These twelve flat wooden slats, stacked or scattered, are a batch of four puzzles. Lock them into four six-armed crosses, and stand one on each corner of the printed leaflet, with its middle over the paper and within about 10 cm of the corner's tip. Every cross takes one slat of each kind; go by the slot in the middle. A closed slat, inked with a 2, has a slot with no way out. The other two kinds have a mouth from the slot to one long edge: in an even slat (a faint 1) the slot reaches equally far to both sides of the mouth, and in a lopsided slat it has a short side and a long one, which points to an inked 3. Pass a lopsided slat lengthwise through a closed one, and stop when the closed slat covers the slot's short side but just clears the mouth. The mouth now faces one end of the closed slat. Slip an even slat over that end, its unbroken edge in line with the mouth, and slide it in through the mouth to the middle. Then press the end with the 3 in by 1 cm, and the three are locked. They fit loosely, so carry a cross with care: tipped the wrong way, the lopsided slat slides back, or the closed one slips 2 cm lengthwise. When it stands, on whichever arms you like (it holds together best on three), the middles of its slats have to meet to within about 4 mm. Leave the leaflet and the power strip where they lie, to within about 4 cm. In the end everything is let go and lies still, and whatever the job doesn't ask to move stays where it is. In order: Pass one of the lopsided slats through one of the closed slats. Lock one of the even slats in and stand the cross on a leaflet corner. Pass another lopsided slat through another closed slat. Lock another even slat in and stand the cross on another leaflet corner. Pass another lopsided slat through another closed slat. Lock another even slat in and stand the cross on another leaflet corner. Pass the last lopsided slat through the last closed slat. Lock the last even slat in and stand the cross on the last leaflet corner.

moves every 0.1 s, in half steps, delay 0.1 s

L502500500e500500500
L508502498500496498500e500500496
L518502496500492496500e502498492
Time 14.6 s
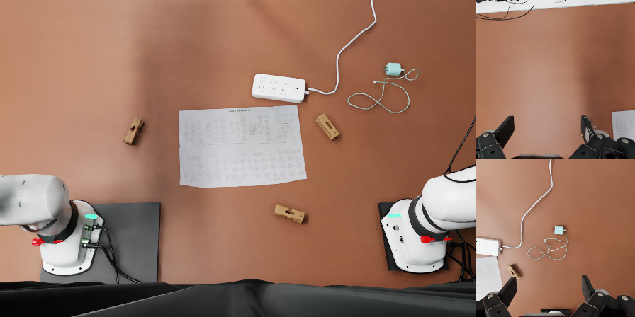C570 R641652430500600498600500501088e638606315 L374650434498599510600502497088e375607310

L532504493502486492500e504498488
L548506491502480490500e506496480
L562508485504476486500e507494472
L572508480504470484500e511492464
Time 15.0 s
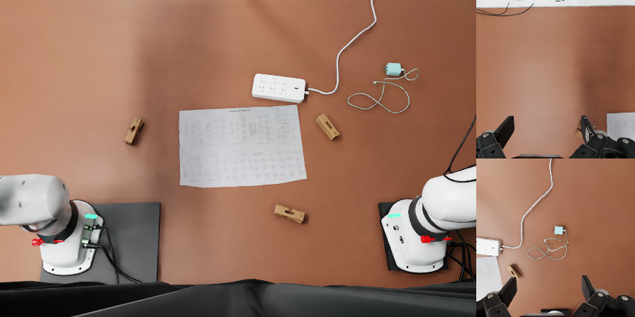C570 R641652430500600498600500501088e638606315 L377651434500600509600500502088e375607309

L577508474504466482500e513492456
L581510470504460480500e515490450
L585514466504456480500e519490444
L591518460502452480500e521492439
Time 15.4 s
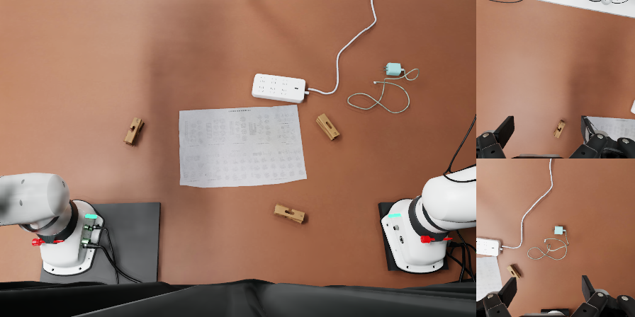C570 R641652430500600498600500501088e638606315 L389653432507599510598491518088e377606306

L593524456500446480500e524492435
L597528452498442480500e528494433
L595534448496438480500e532496431
L593542446494436482500e538498431
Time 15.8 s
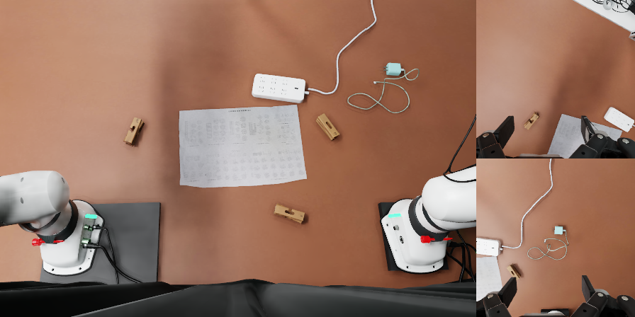C570 R641652430500600498600500501088e638606315 L405656426515598510589482542088e380605300

L589550442492432482500e542500429
L585558440490428484500e546504429
L579566440488424486500e550506429
L571576438486420490500e554510429
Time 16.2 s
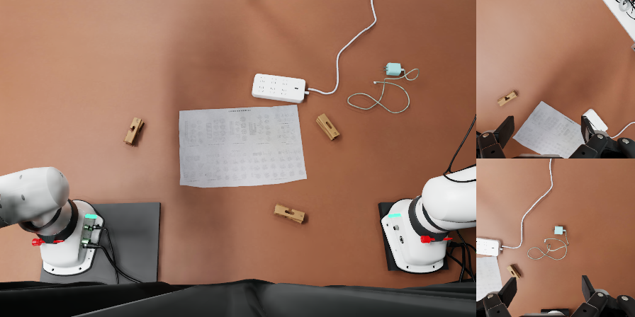C570 R641652430500600498600500501088e638606315 L420664418521597509569479569088e384605293

L563584439486418492500e558514431
L553592441486416494500e562516433
L539600441484414496500e566520432
L527606443484412498500e571524436
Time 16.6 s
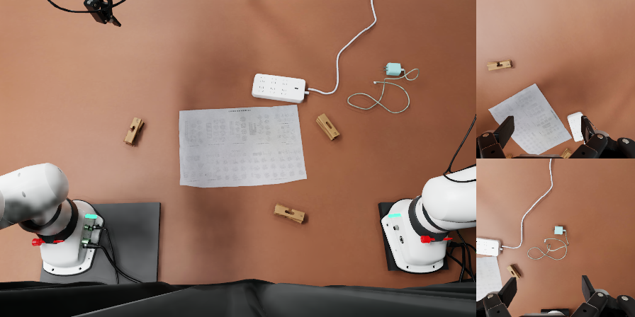C570 R641652430500600498600500501088e638606315 L432677409523597506536486592088e391606286

L513612446484410502500e573528440
L501616450486408504500e575532442
L489618452486408508500e575534446
L477618455486408510500e577538450
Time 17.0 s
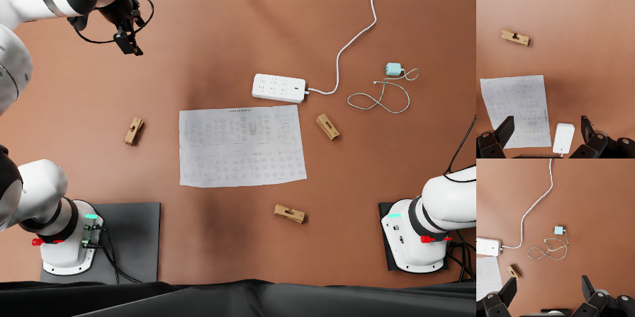C570 R641652430500600498600500501088e638606315 L437694400521598503494498600088e399609281

L465616457488410512500e577540454
L457614461490412514500e575542458
L449610463492414514500e573544462
L441604465494416516500e571544464
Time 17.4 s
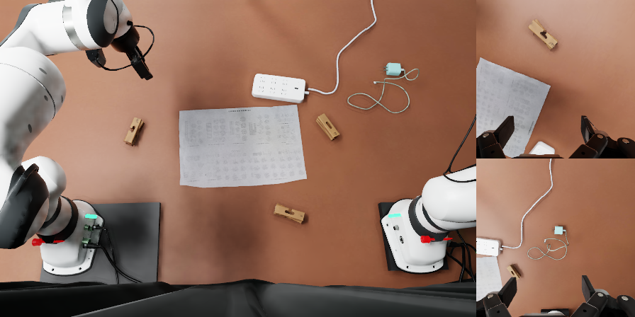C570 R641652430500600498600500501088e638606315 L434713392516599501453507588088e407613277

L437596467496420516500e567544468
L433588470496424518500e563544472
L433580474498430518500e559544477
L435570478500436518500e556542479
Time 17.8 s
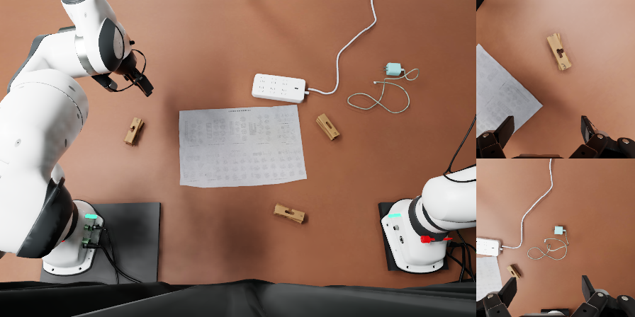C570 R641652430500600498600500501088e638606315 L426728385510600499423508563088e415617275

L440562481502442516500e550540481
L446552485502450514500e544536483
L454542489504458512500e540532485
L462530493504468512500e532528487
